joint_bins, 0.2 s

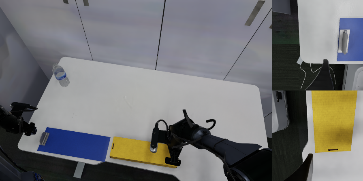R joints 37 109 -55 -3 37 -52, 254 -115 162, 1 1 -100, 100 2 1, 99. L joints 45 110 -46 -11 25 54, 218 512 127, 8 0 -100, 4 -100 0, 59. Camera 17 -16 958, 51 10 -85, 19 -98 0

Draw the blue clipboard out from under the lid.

128 129 127 128 128 128 255 128 128 128 128 128 128 154
